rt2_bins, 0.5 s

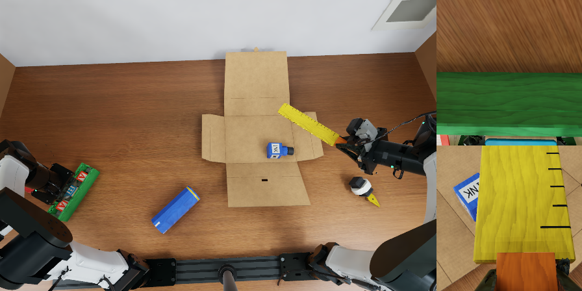R 300 -312 192, 52 59 -62, 76 -65 1, 20. L 240 472 47, 0 0 -100, 88 -47 0, 30. Camera 68 20 797, 37 -1 -93, -4 -100 -1

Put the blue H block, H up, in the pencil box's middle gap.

0 128 128 128 128 128 128 215 128 127 120 128 128 128 192
